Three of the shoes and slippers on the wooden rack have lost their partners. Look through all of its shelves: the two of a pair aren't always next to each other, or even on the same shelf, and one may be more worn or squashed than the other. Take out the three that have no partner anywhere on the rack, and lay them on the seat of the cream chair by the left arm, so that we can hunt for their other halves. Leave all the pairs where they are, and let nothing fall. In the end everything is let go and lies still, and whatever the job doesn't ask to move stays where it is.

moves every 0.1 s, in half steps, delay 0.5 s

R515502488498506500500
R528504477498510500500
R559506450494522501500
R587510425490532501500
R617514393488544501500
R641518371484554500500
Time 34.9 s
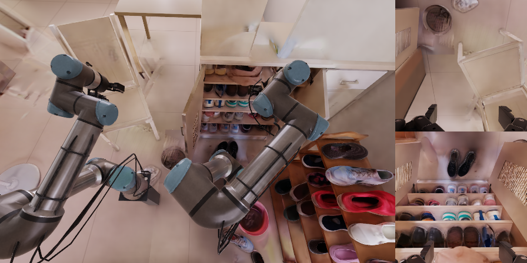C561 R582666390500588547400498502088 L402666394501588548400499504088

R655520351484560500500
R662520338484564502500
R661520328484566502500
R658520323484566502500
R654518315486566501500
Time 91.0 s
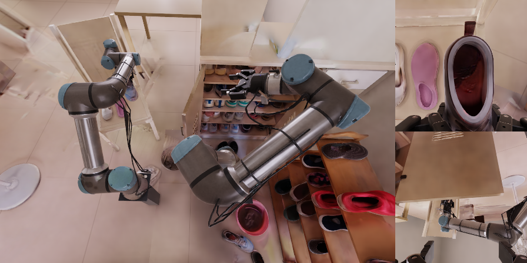C561 R531635377419544539456500410088 L370753488502600493595500533064

L496606498
L498586498
L498558498
L498538498
L498522498
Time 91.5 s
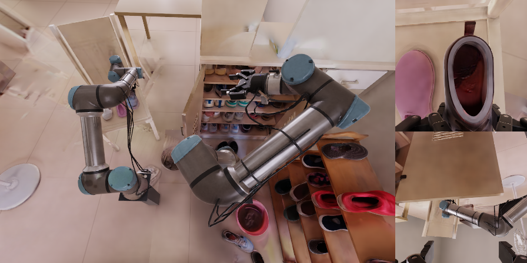C561 R531635377419544539456500410088 L365786492502600493596500529064

L500512498
L500506498
hold
hold
hold
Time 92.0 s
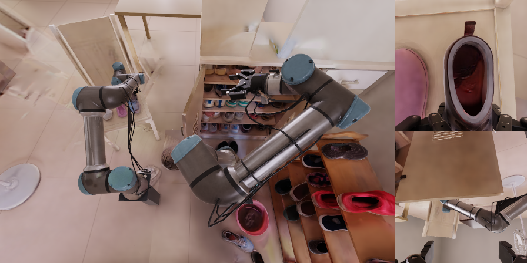C561 R531635377419544539456500410088 L365796492502600493596500528064

L500500498500500500525
L500498498500500500525
L500498498500500500525
L500498498500500500525
L500482500500500500524
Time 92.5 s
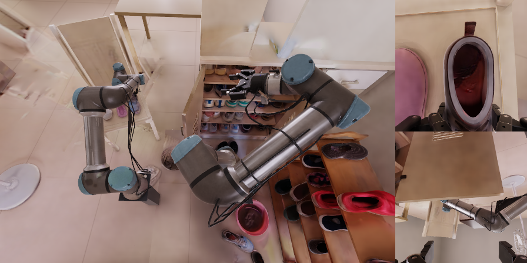C561 R531635377419544539456500410088 L365797492502600493596500528064

L500464502500500500510
L498432504
L499402508
L497366512
L497338514
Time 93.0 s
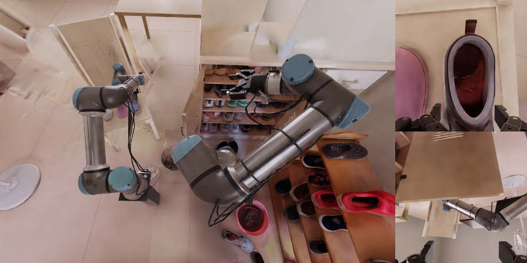C561 R531635377419544539456500410088 L365797492502600493596500528088

L497328514
L497324514
L497348512
L497370508
L499408506
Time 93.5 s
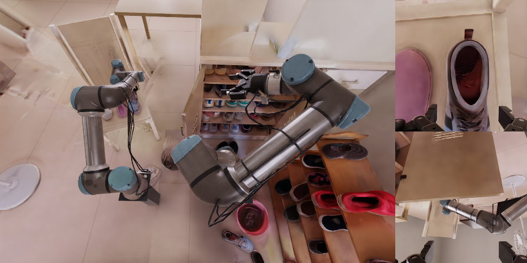C561 R531635377419544539456500410088 L365786492502600493596500528088

L498440504
L498462502
L500476502
L500484502
L500488502
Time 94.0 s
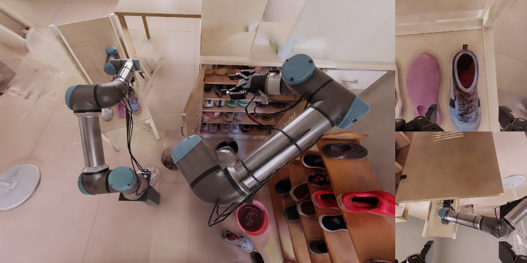C561 R531635377419544539456500410088 L364764494502600493596500528088

L500494502
hold
hold
hold
hold
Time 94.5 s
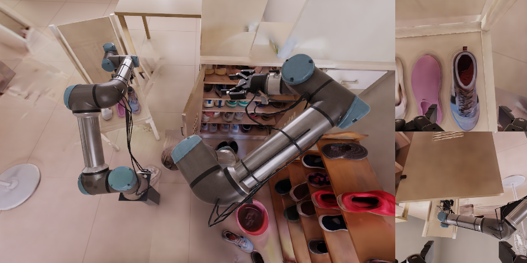C561 R531635377419544539456500410088 L364760494502600493596500528088

hold
hold
hold
hold
hold
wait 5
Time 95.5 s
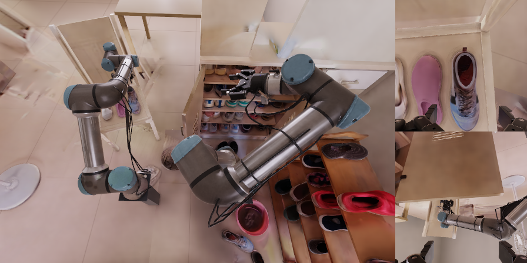C561 R531635377419544539456500410088 L364760494502600493596500528088

done
